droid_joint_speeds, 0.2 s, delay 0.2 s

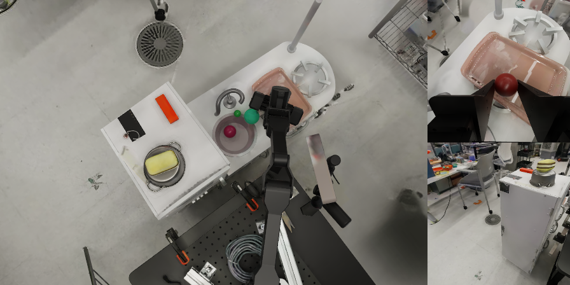R joints -41 174 127 -10 5 13, 454 -422 -294, 34 -42 -84, -82 -57 -5, 36. Camera 280 -25 1146, 12 -8 -99, -56 -83 0

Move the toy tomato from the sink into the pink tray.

[0.00, 0.13, 0.11, 0.02, 0.01, -0.03, 0.41]
